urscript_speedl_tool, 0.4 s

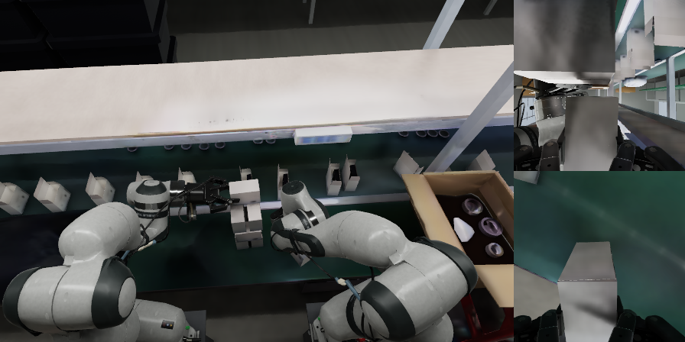R 151 1143 400, 15 97 -21, 83 -1 56, 51. L -88 938 526, 97 23 11, -12 1 99, 50. Camera 1272, -1 83 55, 100 2 0

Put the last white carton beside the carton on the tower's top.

speedl(in_tool([0.000, -0.001, -0.001, 0.00, 0.00, 0.00]), a=5) # right
rq_move(112) # right
speedl(in_tool([-0.001, 0.000, 0.001, 0.00, 0.00, 0.00]), a=5) # left
rq_move(112) # left
